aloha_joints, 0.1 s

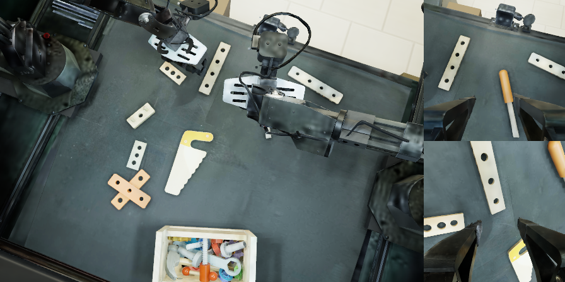R joints 25 -4 42 -19 30 -35, -114 -130 79, -1 41 -91, 26 88 40, 42. L joints 0 15 6 -33 63 87, -103 27 126, -49 -13 -86, -26 97 1, 49. Camera 153 18 779, -17 -7 -98, -35 94 0
[-0.008, 0.269, 0.106, -0.571, 1.105, 1.519, 0.81, 0.428, -0.070, 0.728, -0.332, 0.521, -0.613, 0.69]

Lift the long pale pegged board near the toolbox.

[-0.008, 0.269, 0.106, -0.571, 1.105, 1.519, 0.83, 0.475, 0.048, 0.571, -0.238, 0.652, -0.716, 0.72]
